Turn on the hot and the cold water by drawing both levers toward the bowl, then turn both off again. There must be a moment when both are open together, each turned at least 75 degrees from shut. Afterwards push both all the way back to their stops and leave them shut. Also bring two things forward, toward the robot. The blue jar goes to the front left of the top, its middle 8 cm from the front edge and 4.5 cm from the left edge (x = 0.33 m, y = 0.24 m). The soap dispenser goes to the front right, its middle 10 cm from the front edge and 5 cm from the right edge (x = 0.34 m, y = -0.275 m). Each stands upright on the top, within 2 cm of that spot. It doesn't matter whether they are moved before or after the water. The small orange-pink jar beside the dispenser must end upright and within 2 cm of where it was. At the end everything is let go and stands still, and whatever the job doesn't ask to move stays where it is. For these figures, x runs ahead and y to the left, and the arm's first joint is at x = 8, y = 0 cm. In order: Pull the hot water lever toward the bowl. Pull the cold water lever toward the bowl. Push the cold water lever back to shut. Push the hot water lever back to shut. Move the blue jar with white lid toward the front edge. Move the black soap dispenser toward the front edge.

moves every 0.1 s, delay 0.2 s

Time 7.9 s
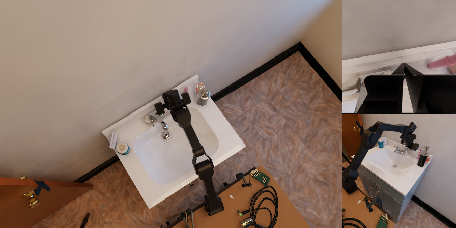C574 R490856368474576559591500541000

R507502487
R505502486
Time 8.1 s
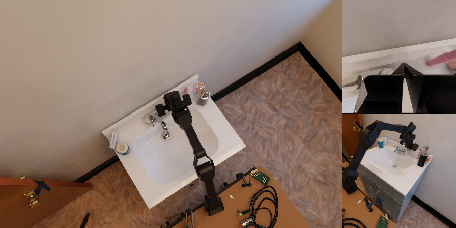C574 R491856366473576559591500541000

R504503486
R502504486499499500500
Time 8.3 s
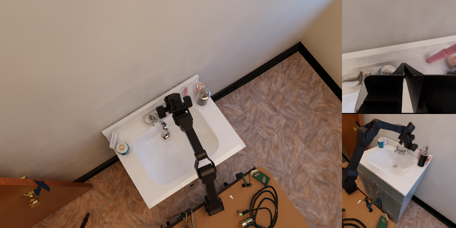C574 R492856363473576559591500541000

R500504486
R498503485500498499500
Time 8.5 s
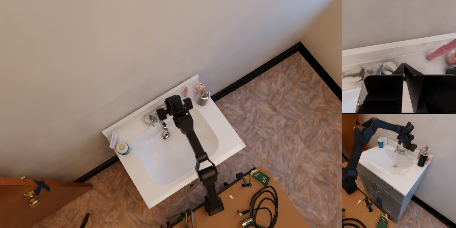C574 R493856360473576559591500542000

R497502486
R497503491
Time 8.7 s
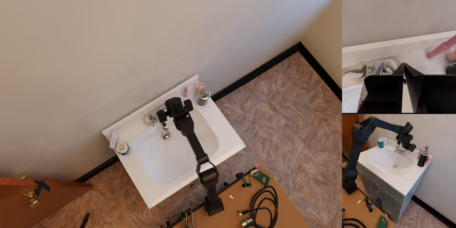C574 R493856358473576559591500542000

R497502493499499500500
R495503492499498500500
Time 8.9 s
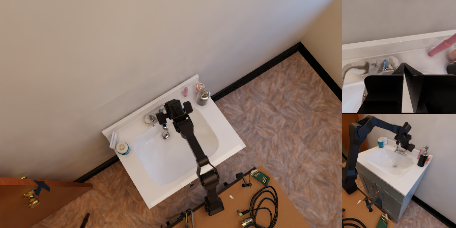C574 R492856356473576559590499543000

R494502491
R498499490
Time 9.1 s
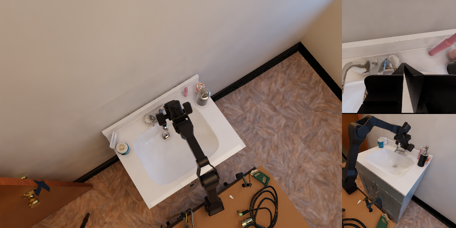C574 R491856355472576558590499544000

R502494490499499500500
R503491489
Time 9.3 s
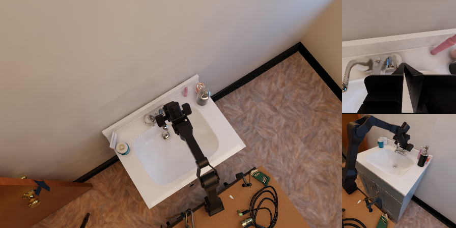C574 R491856353472577558589499545000

R503489490
R503491489
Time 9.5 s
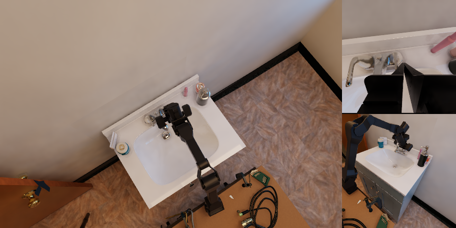C574 R491854350472577557589500545000

R503491489
R502493494
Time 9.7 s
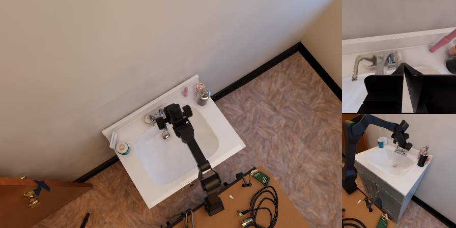C574 R492852348471577557589500545000

R501498498
hold
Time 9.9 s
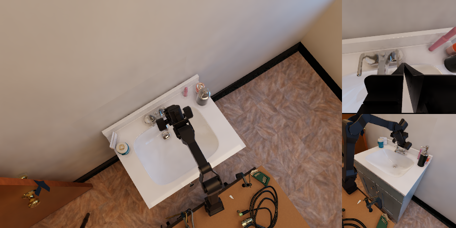C574 R492850347471577557589500546000

hold
R495501497500498500500
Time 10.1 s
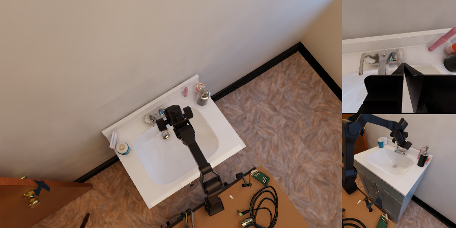C574 R492851347471577557589500546000

R491502495500497500500
R489504494500497500500
R488505495500497500500
R491508499
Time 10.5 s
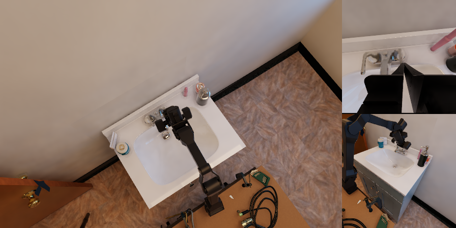C574 R489851345470577556588500548000

R492509502
R494512503
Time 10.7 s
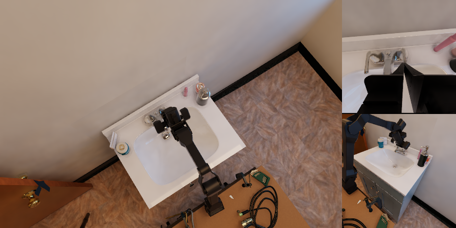C574 R487852344469577556587500549000

R497511505
R502509507
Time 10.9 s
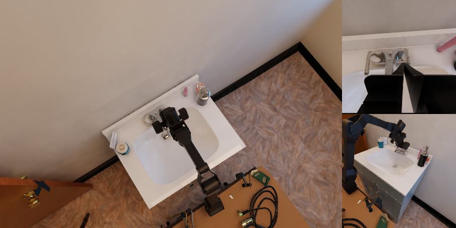C574 R486855345469577556587499550000

R507506508500502500500
R510503508
